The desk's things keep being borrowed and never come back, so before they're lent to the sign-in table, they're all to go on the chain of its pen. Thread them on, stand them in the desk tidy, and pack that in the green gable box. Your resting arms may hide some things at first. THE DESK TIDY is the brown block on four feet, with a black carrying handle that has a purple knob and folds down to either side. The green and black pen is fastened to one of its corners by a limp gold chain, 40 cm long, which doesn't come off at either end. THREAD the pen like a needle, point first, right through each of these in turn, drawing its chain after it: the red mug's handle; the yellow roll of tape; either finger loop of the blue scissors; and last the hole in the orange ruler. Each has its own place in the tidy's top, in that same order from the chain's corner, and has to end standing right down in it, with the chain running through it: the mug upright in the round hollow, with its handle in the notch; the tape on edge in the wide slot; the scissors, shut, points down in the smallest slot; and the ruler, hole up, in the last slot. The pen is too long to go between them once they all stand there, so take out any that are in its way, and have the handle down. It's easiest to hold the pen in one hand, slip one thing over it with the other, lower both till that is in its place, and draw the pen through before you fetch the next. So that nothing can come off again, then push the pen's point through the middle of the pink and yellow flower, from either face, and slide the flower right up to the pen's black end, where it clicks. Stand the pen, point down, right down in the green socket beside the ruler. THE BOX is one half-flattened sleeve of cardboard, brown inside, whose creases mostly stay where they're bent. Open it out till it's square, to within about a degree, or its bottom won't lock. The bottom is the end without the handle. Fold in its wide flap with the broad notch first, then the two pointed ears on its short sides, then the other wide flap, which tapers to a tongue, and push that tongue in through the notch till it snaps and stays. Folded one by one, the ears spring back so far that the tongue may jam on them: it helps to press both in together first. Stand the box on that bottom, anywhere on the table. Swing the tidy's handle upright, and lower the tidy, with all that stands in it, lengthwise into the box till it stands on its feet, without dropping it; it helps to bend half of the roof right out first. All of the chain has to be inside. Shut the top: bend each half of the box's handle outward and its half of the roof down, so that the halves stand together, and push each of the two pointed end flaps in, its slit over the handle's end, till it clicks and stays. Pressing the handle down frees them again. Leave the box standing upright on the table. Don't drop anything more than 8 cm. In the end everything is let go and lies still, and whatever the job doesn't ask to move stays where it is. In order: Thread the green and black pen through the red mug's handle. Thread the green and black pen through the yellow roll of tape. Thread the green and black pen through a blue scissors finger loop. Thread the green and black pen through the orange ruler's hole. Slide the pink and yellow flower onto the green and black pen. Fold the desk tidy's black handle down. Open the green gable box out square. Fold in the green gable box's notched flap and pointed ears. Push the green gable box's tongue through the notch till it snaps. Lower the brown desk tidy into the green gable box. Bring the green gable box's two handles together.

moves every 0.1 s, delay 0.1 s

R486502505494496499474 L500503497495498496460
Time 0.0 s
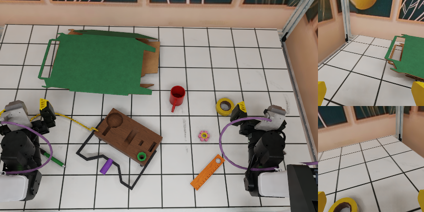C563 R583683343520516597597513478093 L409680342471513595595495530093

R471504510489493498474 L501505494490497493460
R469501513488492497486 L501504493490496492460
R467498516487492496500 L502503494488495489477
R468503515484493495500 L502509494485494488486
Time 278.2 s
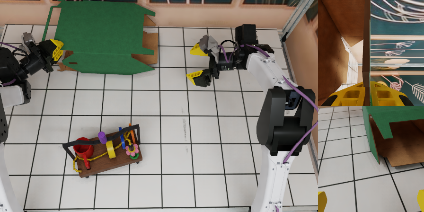C563 R532682380409538517519500598092 L429681398572500570499400501002

L511493463498506500499
L512492462498508500499
L513492460498509500499
L515492458499511500499
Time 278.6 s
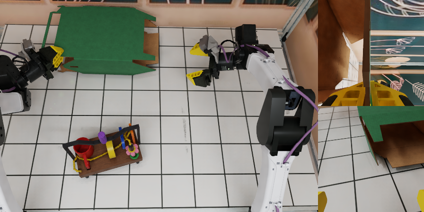C563 R532682380409538517519500598092 L430682391571500571499400501002

L516492456499512500499
L516491457500513500499
L514490464500512500499
L513489467500512500499
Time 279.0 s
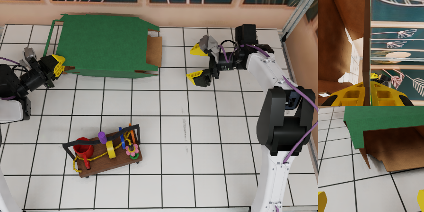C563 R532682380409538517519500598092 L432683384573501569499400502002

L512488469501511500499
L512488468501511500499
L511488470501510500499
L510487473501510500499
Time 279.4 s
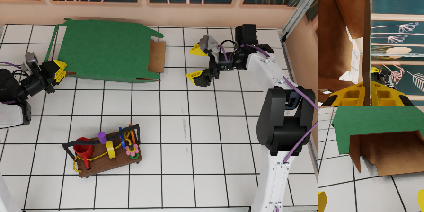C563 R532682380409538517519500598092 L434683379575502566499400503002

L509488475501509500499
L509490475501509500499
L509492475501509500499
L509491477501509500499
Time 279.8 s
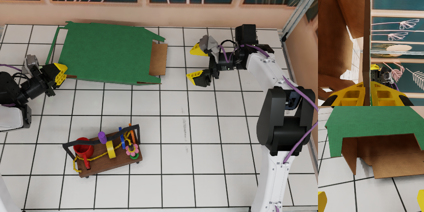C563 R532682380409538517519500598092 L435683376576502565499400503002

L508490479501509500499
L508489481501509500499
L507489482501508500499
L507489482501508500499
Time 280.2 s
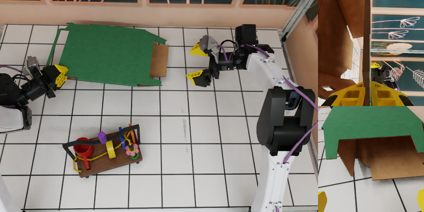C563 R532682380409538517519500598092 L435684375577502564500400503002

L507489483501508500499
L506489486501507500499
L505490491502505500499
L502491496502503500499
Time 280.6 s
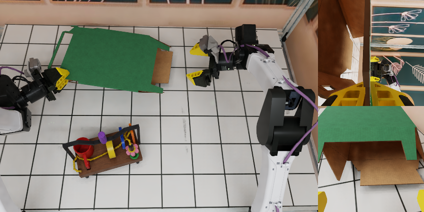C563 R532682380409538517519500598092 L437683372580502561499400504002

L500493499
L499495501
L498497502
L498498502
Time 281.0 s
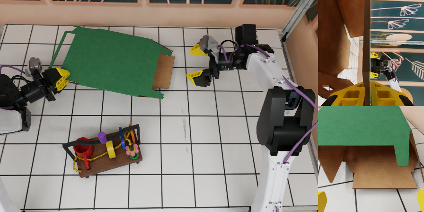C563 R532682380409538517519500598092 L438682370582501557499400504002

L498498502
L498498502
L498498502
L498498502
L498498502
L498498502
L498498502
L498498502
L499499502
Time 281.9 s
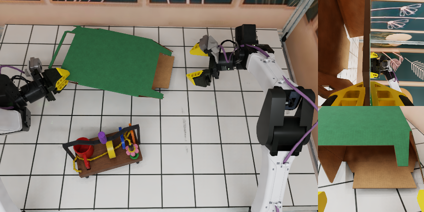C563 R532682380409538517519500598092 L438682370582501557499400504002

hold
hold
hold
hold
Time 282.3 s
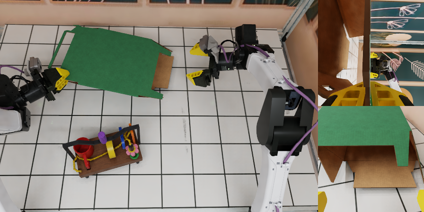C563 R532682380409538517519500598092 L438681370582501558499400503002

hold
R496507490507499498460
R491515479514497497460
R487519471520495496460
R485516476528494496467
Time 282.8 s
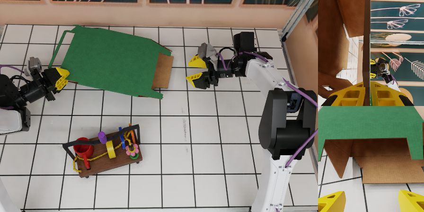C563 R531685375409539516518502598053 L438681370582501558499400503002

R486513481533493495476
R487513483535494495492
R487513485536494495500
R488512487534494496500
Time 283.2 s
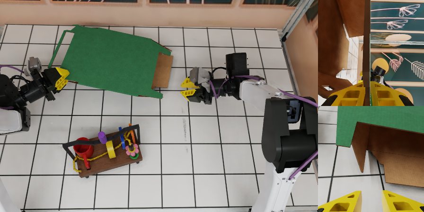C563 R525694361410540517510481598020 L437681370581501558499400503002

R491506495530495497500
R490502502525497498500
R489500506522498498500
R490499507517499498500
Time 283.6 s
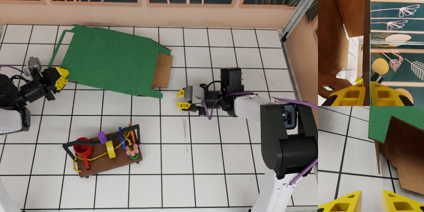C563 R522699355410539520505463593020 L437681370581501558499400503002

R490499508513499499500
R491499510510500499500
R491502510508500500500
R493503508506501500500
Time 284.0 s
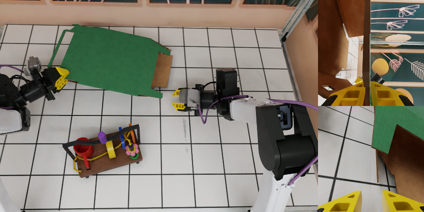C563 R518698356410538522503454589020 L437681370581501558499400503002

R494505508504501500500
R494508508
R493510508
R492512508
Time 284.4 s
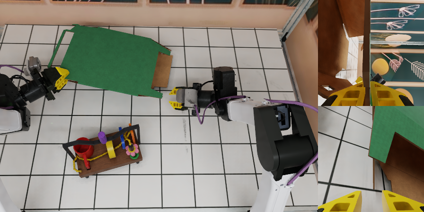C563 R516697357410537523502451587020 L437681370581501558499400503002

R494512508
R496512508
R498512508
R499512508
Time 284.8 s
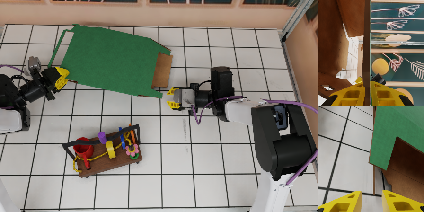C563 R515697357410537523502451587020 L437681370581501558499400503002

R499512508
R499512507
R499509507
R499502506
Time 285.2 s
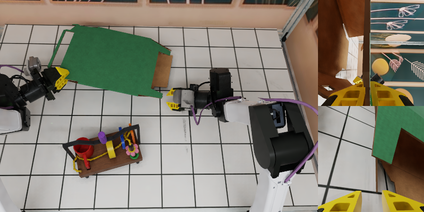C563 R515700357410538524503452588020 L437681371581501558499400503002

R499497506
R500496504
hold
hold
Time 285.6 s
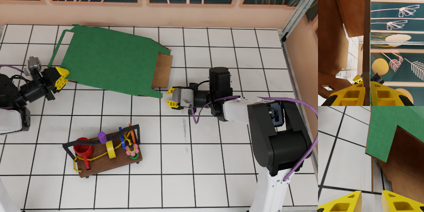C563 R514700359411537525503450587020 L437681371581501558499400503002

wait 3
R493505502500501501500
R486509505
R482510506500501502500
R485506506
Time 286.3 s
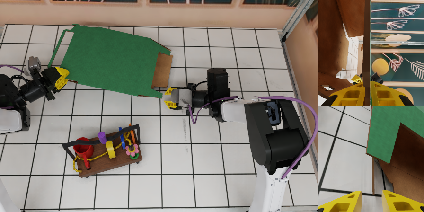C563 R512702359410537525504451587020 L437681371581501558499400502002

R488501508502502502500
R491498509502502502500
R491499508502502501500
R493500505
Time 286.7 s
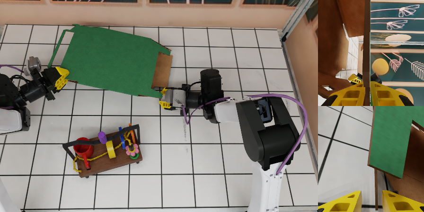C563 R508704360410536525505451587020 L437681371581501558499400502002

R493500504
R492501505
R491501505
R492501505
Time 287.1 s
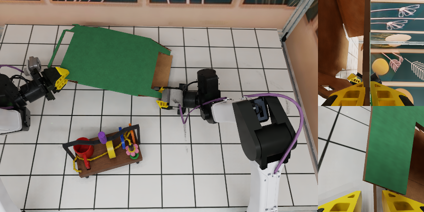C563 R506705361410535525505451587020 L437681371581501558499400502002

R495500503
R498499503
R499499503
R499499502
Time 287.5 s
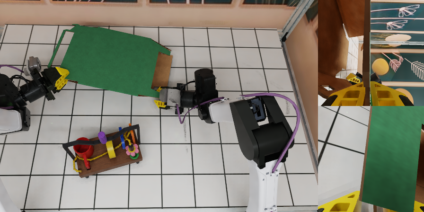C563 R505705362410535525505451587020 L437681371581501558499400502002

R499499502
hold
hold
hold
hold
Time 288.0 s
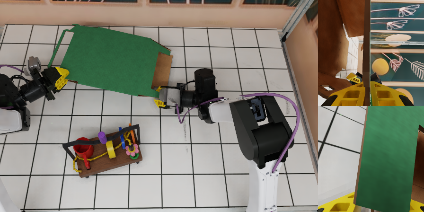C563 R504705362410535526506450587020 L437681371581501558499400502002

hold
R500500500500500500480
R500500500500500500480
R500501500500500500494
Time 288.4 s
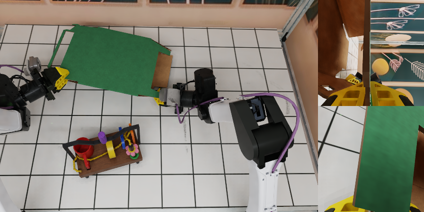C563 R504705362410535527506450586004 L437681371581501558499400502002

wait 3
R502500496495500498498
R504500492489501496498
R504500488484501497498
R504500483479501497498 L500501499
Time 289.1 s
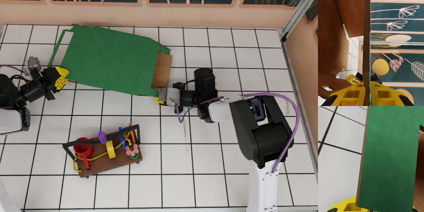C563 R504705362410535526506450587002 L437681371581501559499400502002

R503498479475501498498
R503498476471501500498
R502498473470500501498 L501501499
R501498472469500502498 L501502498
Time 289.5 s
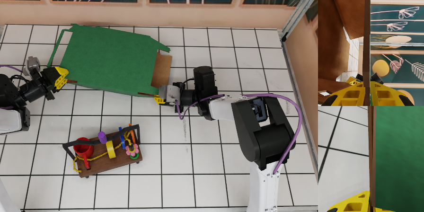C563 R504704361410539522506462592002 L437681371580501559500400502002

R501498475474500501498 L501502498
R501497475475500502498 L501503498
R501497475475500502498 L501503498
R501497476476500502498 L501504498
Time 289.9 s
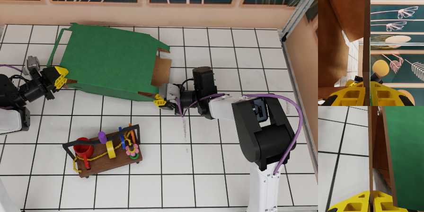C563 R504705358410540516507476597002 L437681371580500560500400501002

R501496475475500502498 L501504498
R501496475475500502498 L501505498
R501496475475499502498 L501505498
R501496477478499501498 L502505498
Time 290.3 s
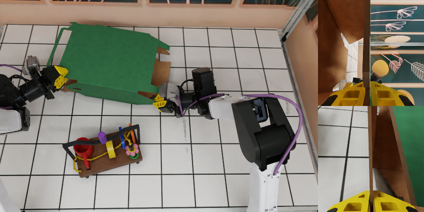C563 R503705355409539512507487599002 L437680371580500560499400501002

R501496479481499501498 L502505498
R502496481484500501498 L502505498
R502496482485500501498 L501505498
R502496482485500501498 L501505498
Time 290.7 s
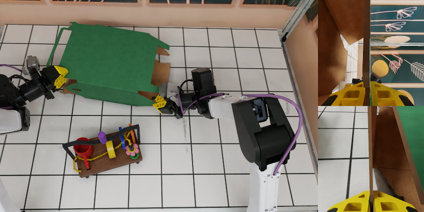C563 R503705354409539510507492599002 L437680371580500560499400501002

R502496482485499501498 L501505498
R502496483487499500498 L501505498
R502497486491499501498 L501504498
R502497490495499501498 L501502498
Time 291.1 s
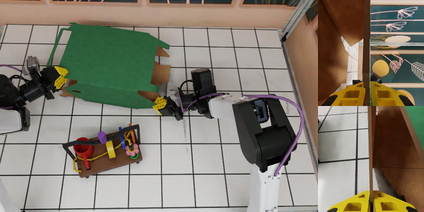C563 R503705352409540507508501600002 L436681371580500560500400501002

R501498494 L501501499
R501498498
hold
hold
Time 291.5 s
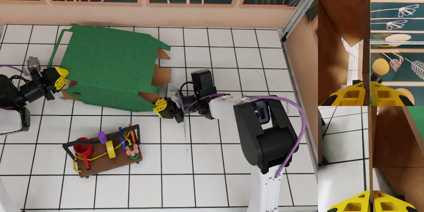C563 R503704349409540504508507599002 L437681371581500558500400501002

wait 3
R499500500501499500514
R499501500500500500511
R507499501500500500508
R516498504501502498500
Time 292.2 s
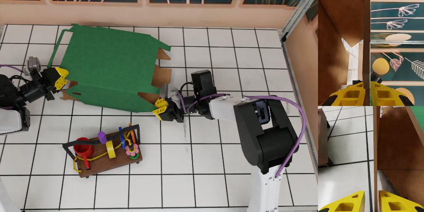C563 R503703348408538502506509599013 L437681370581500558500400501002

R527492505502502497500
R538487507504503497500
R541480518506504496500
R539476528508505496500
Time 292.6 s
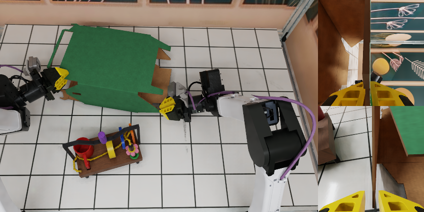C563 R510700348407537502507512599013 L437681370581500558500400501002

R533471540510506495500
R530466549511507495500
R523468550510506495500
R516476547508504496500
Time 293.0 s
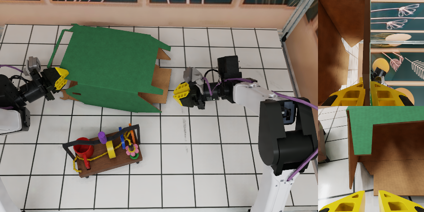C563 R520690358408537510514506599013 L437681370581500558500400501002

R510488540504503496500
R507505528501502495500
R507516524498502495500
R507518523498502495500
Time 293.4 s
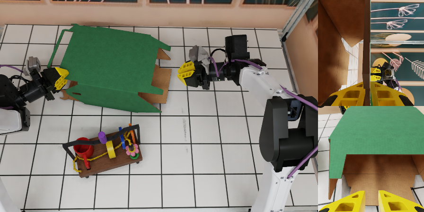C563 R522679368407535514515500599013 L437681370581500558500400501002

R506514527500502495500
R506512525501502496500
R506512522501502496500
R507514520500502496500
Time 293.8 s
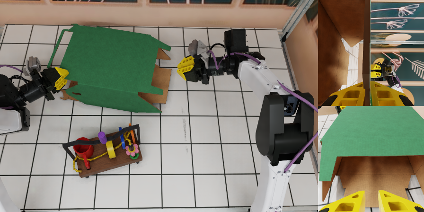C563 R522678373407535514515501599013 L437681370581500558500400501002

R507515520500502495500
R507516521501503495500
R507516520501502495500
R507517518501502495500
